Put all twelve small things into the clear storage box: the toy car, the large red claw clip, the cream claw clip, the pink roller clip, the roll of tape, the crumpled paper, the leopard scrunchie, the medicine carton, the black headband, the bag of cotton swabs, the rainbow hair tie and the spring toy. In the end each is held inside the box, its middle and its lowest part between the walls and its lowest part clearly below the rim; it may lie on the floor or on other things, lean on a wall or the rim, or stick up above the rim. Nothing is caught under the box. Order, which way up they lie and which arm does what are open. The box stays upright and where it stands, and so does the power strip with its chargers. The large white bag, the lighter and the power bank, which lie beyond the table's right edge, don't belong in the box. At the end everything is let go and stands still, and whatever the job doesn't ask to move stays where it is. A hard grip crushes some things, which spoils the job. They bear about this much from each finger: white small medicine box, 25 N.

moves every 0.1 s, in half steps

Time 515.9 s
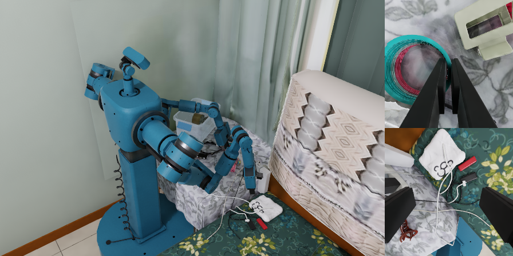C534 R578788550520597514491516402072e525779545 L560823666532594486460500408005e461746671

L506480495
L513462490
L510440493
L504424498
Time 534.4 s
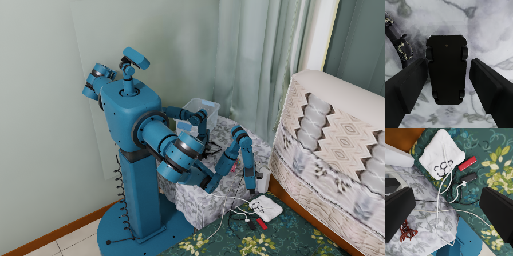C534 R578788550520597514491516402072e525779545 L518825651500600500465500406041e449760677

L499504502502502501460e503492510
L500500500500500500466e502494511
L499500502500500500468
L500500500500500500468
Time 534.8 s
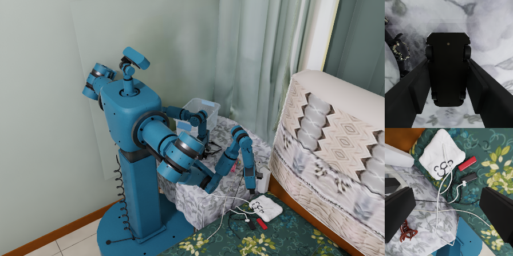C534 R578788550520597514491516402072e525779545 L518826651500600500464500407033e450759677

L500500500500500500468
L500478500
L500456500
L503428500
L502408501e523456529
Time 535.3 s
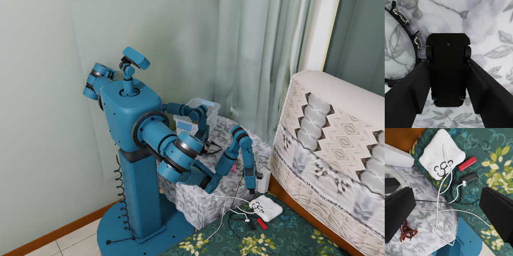C534 R578788550520597514491516402072e525779545 L518814651499600500464500407033e452755679

L502398497e529446531
L502394497501504498490
L505400484501510498490
L505406474498514499490
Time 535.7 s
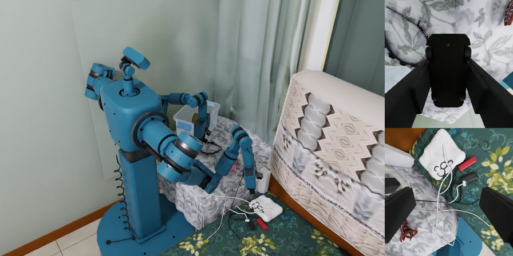C534 R578788550520597514491516402072e525779545 L518793649499600500460500408033e458745683

L503432475498514499490
L503454480501510498490e519454512
L501478488e512466514
L502492504
